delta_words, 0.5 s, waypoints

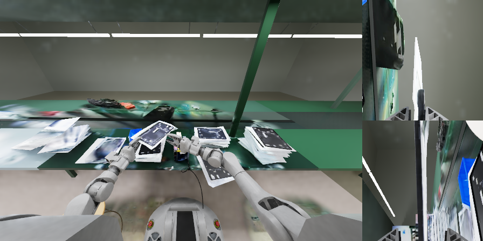R -88 470 568, -86 0 51, 0 100 0, 40. L -287 473 556, 18 0 98, 0 -100 0, 11. Base. Camera 672, 0 50 87, 100 0 0

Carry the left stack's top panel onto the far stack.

R left 22 down 1 away 14 tipaway 0 close 7 L close 11 B500500500
